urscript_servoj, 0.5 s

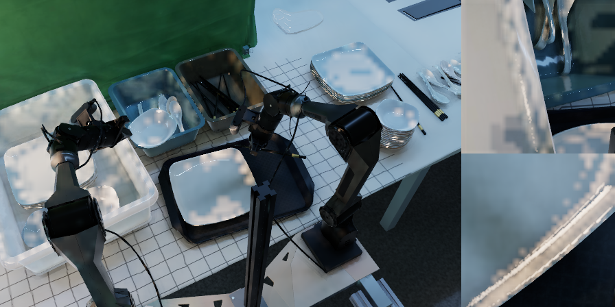R joints 11 87 -53 11 47 -41, 300 -211 101, 20 16 -97, 70 -71 2, 4. L joints -6 99 -77 -53 51 21, 423 121 206, 40 -65 -65, -15 -74 66, 2. Camera -410 213 1142, 55 -27 -79, -44 -90 0
servoj([0.1857, 1.5166, -0.9276, 0.1976, 0.8147, -0.7145]) # right
rq_move(245) # right
servoj([-0.1026, 1.7255, -1.3526, -0.9178, 0.8855, 0.3610]) # left
rq_move(249) # left

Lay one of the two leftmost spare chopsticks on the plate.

servoj([0.3869, 1.5517, -0.9413, 0.2178, 0.7317, -0.6004]) # right
rq_move(255) # right
rq_move(255) # left
